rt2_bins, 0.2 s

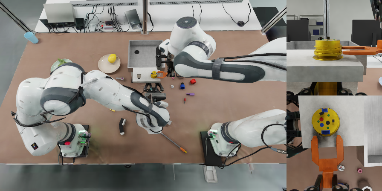R 337 -137 282, 1 -2 -100, 100 -1 1, 15. L 332 -45 209, 100 0 -1, 0 -100 -1, 26. Camera -54 20 937, 35 1 -94, -1 -100 -1

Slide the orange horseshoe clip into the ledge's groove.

0 128 128 127 128 128 128 254 128 128 128 128 128 128 254
